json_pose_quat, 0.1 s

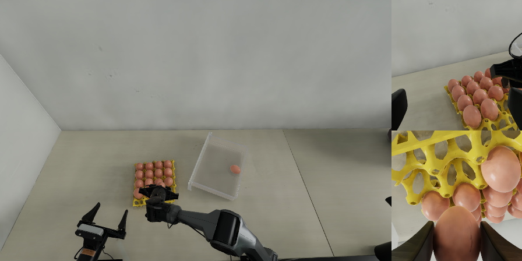R 306 97 115, 66 5 -75, 12 98 18, 42. L 182 254 215, 97 -21 -12, -22 -97 -13, 98. Camera -49 -26 968, 63 -4 -78, -3 -100 3
{"right": {"position": [0.306, 0.097, 0.115], "rotation": [0.348, 0.090, 0.931, 0.061], "gripper": 0.042}, "left": {"position": [0.182, 0.254, 0.215], "rotation": [0.025, 0.738, -0.129, 0.662], "gripper": 0.098}}

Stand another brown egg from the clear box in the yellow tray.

{"right": {"position": [0.303, 0.106, 0.112], "rotation": [0.376, 0.032, 0.925, 0.047], "gripper": 0.037}, "left": {"gripper": 0.099}}
